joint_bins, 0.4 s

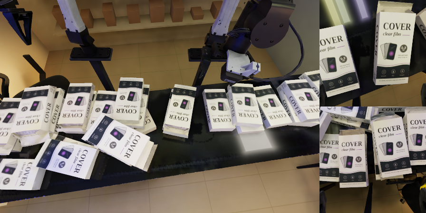R joints -13 76 98 -84 -7 -12, 272 -350 315, 47 2 -88, 2 -100 -2, 98. L joints -11 89 90 -74 8 -3, 321 226 224, 26 -20 -94, -17 -97 16, 98. Camera 604 51 583, -45 0 -89, 0 100 1

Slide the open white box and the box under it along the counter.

128 128 128 128 128 128 255 115 151 131 140 139 122 255
